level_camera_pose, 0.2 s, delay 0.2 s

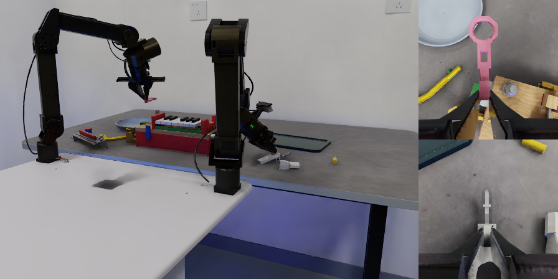R 193 333 1114, 66 71 25, 36 0 -93, 7. L -237 202 1373, 7 87 49, 99 0 -15, 9. Camera 371, 0 26 97, 100 1 0
R548583529566571525536500407007 L441551593507587549599500485009

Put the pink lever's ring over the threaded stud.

R548583529566570525536500407000 L443550581512587548597500475000
